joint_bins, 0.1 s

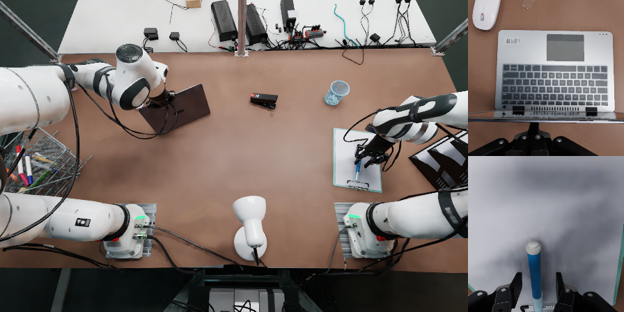R joints 3 6 -15 -158 10 138 2, 251 -563 28, -41 17 -90, -38 -92 0, 45. L joints -6 -2 -15 -139 11 144 -59, 481 354 188, 16 8 -98, 47 -88 0, 0. Camera -11 34 933, 32 2 -95, 0 -100 -2

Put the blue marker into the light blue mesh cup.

128 128 128 128 128 128 128 128 129 132 129 132 129 128 129 0
